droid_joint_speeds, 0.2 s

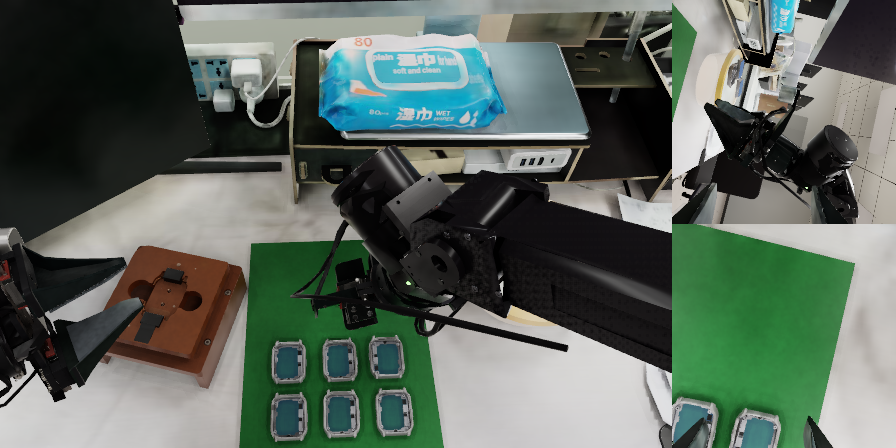R joints 39 109 83 -41 11 24, 365 -50 86, 40 8 -91, 22 -97 2, 46. L joints 8 78 30 34 69 -86, 323 187 183, 47 -88 -9, 22 1 98, 48. Camera 72 19 604, 59 -3 -80, -5 -100 0

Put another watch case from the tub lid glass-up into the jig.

[-0.43, -0.18, -0.13, 0.04, -0.32, -0.65, 0.49, 0.00, 0.00, 0.00, 0.00, 0.00, 0.00, 0.45]
